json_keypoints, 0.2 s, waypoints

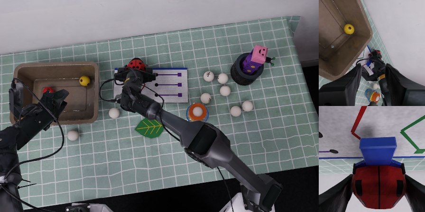R 493 43 61, 70 -10 -71, 14 99 -1, 70. L 367 267 227, 65 -46 -60, 44 -41 80, 39. Camera 123 6 1002, 22 -3 -97, -14 -99 0
{"right": {"points": [408.8, 55.1, 145.7, 486.5, -1.9, 61.3, 499.2, 87.1, 60.8]}, "left": {"points": [288.9, 323.0, 299.2, 380.1, 255.2, 250.6, 353.8, 279.4, 203.4]}}

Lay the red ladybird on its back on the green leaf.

{"right": {"points": [400.9, 38.9, 165.4, 483.6, 2.6, 77.1, 492.6, 80.3, 88.9]}, "left": {"points": [292.8, 301.5, 307.7, 378.1, 222.8, 264.9, 354.7, 247.3, 215.3]}}
